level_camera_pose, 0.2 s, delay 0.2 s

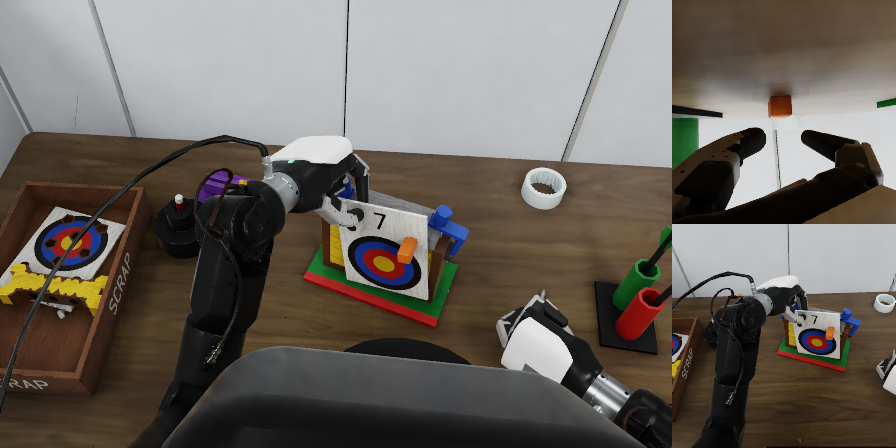R 287 779 432, 23 44 87, -96 -5 28, 29, tips -5 117 183, -5 165 178, -14 122 115, -33 124 111, -52 128 109. L 34 641 515, 58 81 -7, 32 -15 93, 4, tips 9 133 173, 7 155 172, 17 123 114, 36 124 110, 55 128 108. Camera 815, 0 79 61, 100 0 0
R572695358523544587404495528029t500500500i500500500m500500500r500500500l500500500 L508660379558581493532485593004t500500500i500500500m500500500r500500500l500500500

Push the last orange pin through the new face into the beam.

R572699358522545587404495528036 L509659378553585495533485593000
